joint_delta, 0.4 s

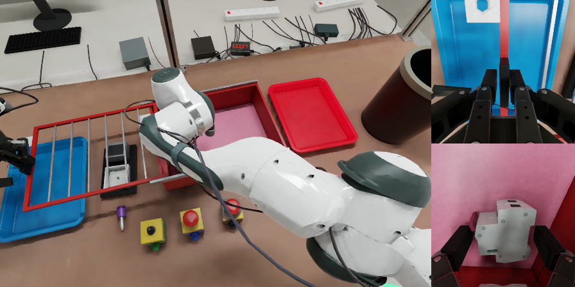R joints -110 -72 128 -57 54 101 101, 515 10 30, -14 -4 -99, -96 -26 14, 82. L joints -14 11 11 -125 -5 135 -2, 554 495 149, 0 0 -100, 3 -100 0, 17. Camera 143 -7 790, 47 -10 -88, -22 -98 -1

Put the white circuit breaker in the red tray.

R499500500502500500498460 L500500500500500500500499
